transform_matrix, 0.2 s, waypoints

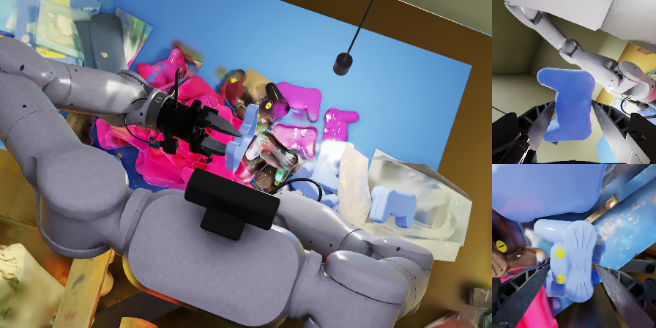R 133 -84 22, 1 0 -100, -67 -74 0, 69. L 219 58 381, -3 -99 12, -42 -9 -90, 57. Camera -10 -45 1699, 15 5 -99, 35 -94 0
right matrix: 0.743 -0.669 0.008 0.133 -0.669 -0.743 -0.005 -0.084 0.009 -0.002 -1.000 0.022; gripper: 0.069
left matrix: -0.905 -0.423 -0.031 0.219 0.078 -0.094 -0.993 0.058 0.417 -0.901 0.118 0.381; gripper: 0.057

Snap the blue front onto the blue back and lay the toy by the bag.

right matrix: 0.741 -0.671 0.006 0.134 -0.671 -0.741 -0.002 -0.083 0.006 -0.003 -1.000 0.019; gripper: 0.066
left matrix: -0.905 -0.424 -0.030 0.220 0.077 -0.095 -0.993 0.058 0.418 -0.901 0.118 0.382; gripper: 0.016
